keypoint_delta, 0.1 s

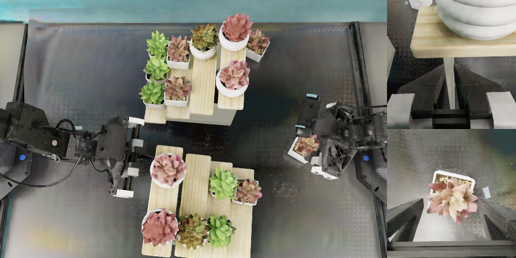R 282 744 193, -26 96 10, 31 -1 95, 60. L -42 690 136, 92 39 -9, -10 0 -99, 7. Camera 811, 2 96 29, 100 -2 0

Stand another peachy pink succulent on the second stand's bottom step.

R500507501510499537486501461 L500500500501500507499500493
